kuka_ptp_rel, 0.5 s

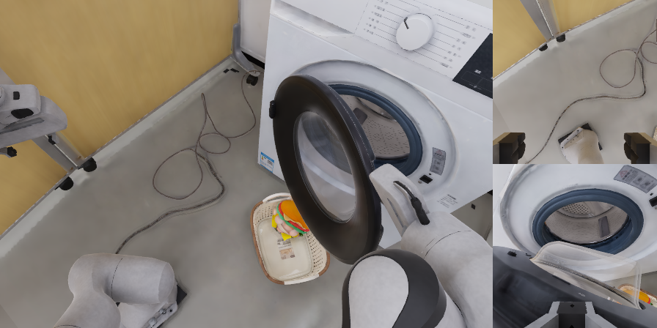R joints 13 -41 -5 -132 39 130 51, 427 -131 632, 54 61 -58, 2 -69 -72, 0. L joints 33 -47 22 -122 16 78 37, 87 544 568, 1 1 -100, 87 -49 1, 78. Camera 108 -63 1121, 39 31 -87, 62 -78 0

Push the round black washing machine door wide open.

R: PTP_REL {A1 0.62, A2 -8.28, A3 4.47, A4 -5.12, A5 0.81, A6 -2.50, A7 5.49}
